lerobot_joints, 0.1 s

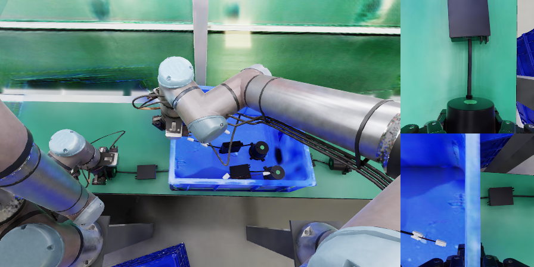R joints 126 -70 109 -131 -82 35, 352 94 206, -5 13 -99, -2 99 13, 18. L joints 57 -63 163 -188 -92 -123, 245 363 37, -5 0 -100, -100 -2 5, 58. Camera 74 -4 901, 37 1 -93, 2 -100 0
{"right_j1.pos": 125.9, "right_j2.pos": -70.0, "right_j3.pos": 109.1, "right_j4.pos": -130.8, "right_j5.pos": -82.1, "right_j6.pos": 35.4, "right_grip.pos": 21, "left_j1.pos": 57.4, "left_j2.pos": -62.8, "left_j3.pos": 163.5, "left_j4.pos": -188.5, "left_j5.pos": -91.9, "left_j6.pos": -123.0, "left_grip.pos": 66}

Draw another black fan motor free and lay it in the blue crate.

{"right_j1.pos": 125.9, "right_j2.pos": -70.0, "right_j3.pos": 109.1, "right_j4.pos": -130.8, "right_j5.pos": -82.1, "right_j6.pos": 35.4, "right_grip.pos": 0, "left_j1.pos": 76.3, "left_j2.pos": -76.5, "left_j3.pos": 160.1, "left_j4.pos": -170.9, "left_j5.pos": -91.1, "left_j6.pos": -104.1, "left_grip.pos": 20}
